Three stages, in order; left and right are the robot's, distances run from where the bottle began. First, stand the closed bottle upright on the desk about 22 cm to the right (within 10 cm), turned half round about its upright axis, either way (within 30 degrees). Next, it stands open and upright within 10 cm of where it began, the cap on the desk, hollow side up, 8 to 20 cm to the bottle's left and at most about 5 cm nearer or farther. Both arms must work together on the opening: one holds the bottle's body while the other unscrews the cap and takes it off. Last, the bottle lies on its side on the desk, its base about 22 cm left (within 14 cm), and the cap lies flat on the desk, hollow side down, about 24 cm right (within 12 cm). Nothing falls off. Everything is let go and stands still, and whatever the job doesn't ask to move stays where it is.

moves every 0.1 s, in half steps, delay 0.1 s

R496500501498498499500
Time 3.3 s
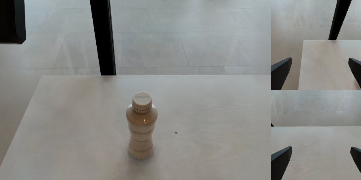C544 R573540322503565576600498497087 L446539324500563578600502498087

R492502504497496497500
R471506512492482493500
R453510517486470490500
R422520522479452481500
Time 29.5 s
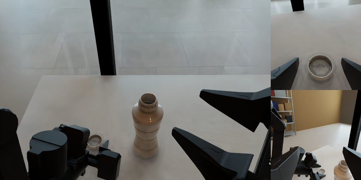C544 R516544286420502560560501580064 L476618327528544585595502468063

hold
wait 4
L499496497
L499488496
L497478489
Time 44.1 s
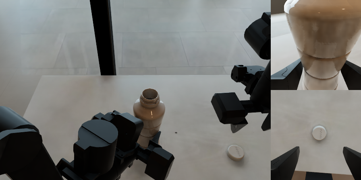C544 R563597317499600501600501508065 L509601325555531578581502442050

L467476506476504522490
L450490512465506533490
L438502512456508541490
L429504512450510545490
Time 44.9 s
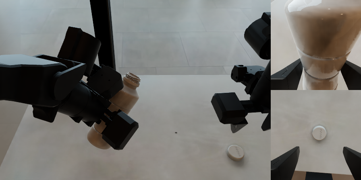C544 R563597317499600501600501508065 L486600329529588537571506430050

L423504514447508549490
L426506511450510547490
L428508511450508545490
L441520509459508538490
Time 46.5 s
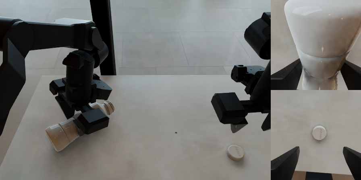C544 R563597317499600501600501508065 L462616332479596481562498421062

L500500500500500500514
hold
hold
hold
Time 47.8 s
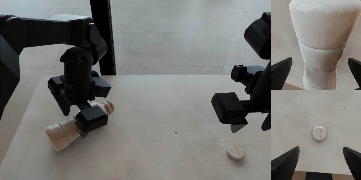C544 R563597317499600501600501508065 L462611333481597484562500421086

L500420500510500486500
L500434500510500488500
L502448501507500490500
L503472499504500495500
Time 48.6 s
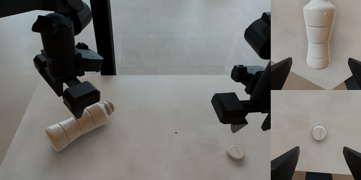C544 R563597317499600501600501508065 L463595333491599492562499421086

hold
hold
hold
hold
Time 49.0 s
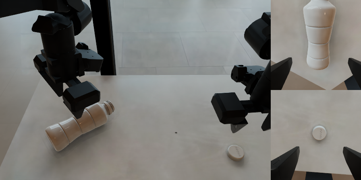C544 R563597317499600501600501508065 L463595333491599492562499421086

hold
hold
hold
hold
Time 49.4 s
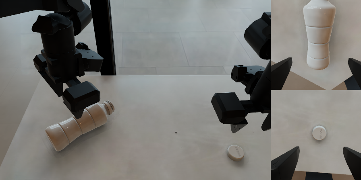C544 R563597317499600501600501508065 L463595333491599492562499421086

hold
hold
hold
hold
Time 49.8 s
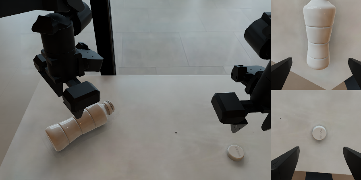C544 R563597317499600501600501508065 L463595333491599492562499421086

done
